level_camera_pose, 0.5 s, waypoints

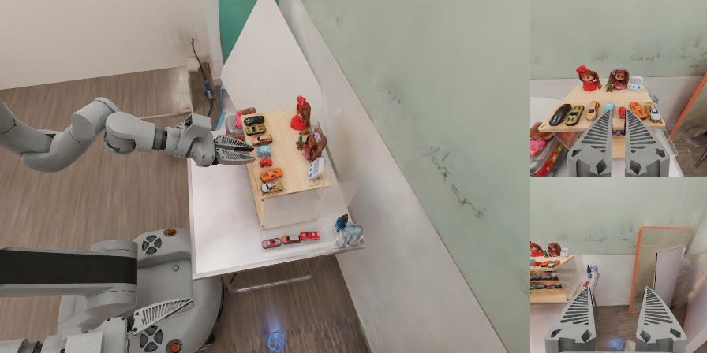R -153 650 26, 92 37 16, 18 -1 -98, 119. L -45 663 489, 87 47 17, 19 0 -98, 28. Camera 963, 0 85 53, 100 0 0
R462663256592537516518499402119 L489666372587547517519500402028

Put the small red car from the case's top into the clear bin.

L491669370587547516518500402028
